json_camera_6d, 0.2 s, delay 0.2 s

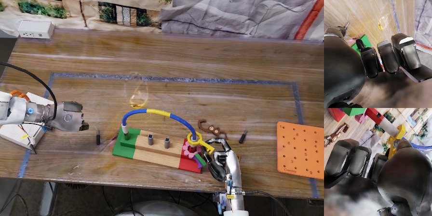R 140 120 1035, -76 -59 29, -65 64 -40, 9, tips 3 -151 240, 1 -169 239, 9 -146 145, 33 -145 138, 48 -147 128. L -290 55 1071, -7 2 100, 99 -11 7, 28, tips -37 150 231, -36 186 231, -13 155 133, 7 158 128, 24 168 121. Camera 1105, 0 -52 -86
{"right": {"position": [0.140, 0.120, 1.035], "rotation": [-0.049, 0.496, 0.867, -0.652, 0.641, -0.404], "gripper": 0.009, "thumb": [0.003, -0.151, 0.240], "index": [0.001, -0.169, 0.239], "middle": [0.009, -0.146, 0.145], "ring": [0.033, -0.145, 0.138], "little": [0.048, -0.147, 0.128]}, "left": {"position": [-0.290, 0.055, 1.071], "rotation": [-0.111, -0.994, 0.016, 0.991, -0.110, 0.071], "gripper": 0.028, "thumb": [-0.037, 0.150, 0.231], "index": [-0.036, 0.186, 0.231], "middle": [-0.013, 0.155, 0.133], "ring": [0.007, 0.158, 0.128], "little": [0.024, 0.168, 0.121]}}

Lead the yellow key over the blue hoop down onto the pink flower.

{"right": {"position": [0.138, 0.139, 1.066], "rotation": [-0.043, 0.558, 0.829, -0.635, 0.625, -0.454], "gripper": 0.000, "thumb": [0.003, -0.151, 0.240], "index": [0.001, -0.169, 0.239], "middle": [0.009, -0.146, 0.145], "ring": [0.033, -0.145, 0.138], "little": [0.048, -0.147, 0.128]}, "left": {"position": [-0.290, 0.055, 1.071], "rotation": [-0.112, -0.994, 0.015, 0.991, -0.110, 0.072], "gripper": 0.031, "thumb": [-0.037, 0.150, 0.231], "index": [-0.036, 0.186, 0.231], "middle": [-0.013, 0.155, 0.133], "ring": [0.007, 0.158, 0.128], "little": [0.024, 0.168, 0.121]}}
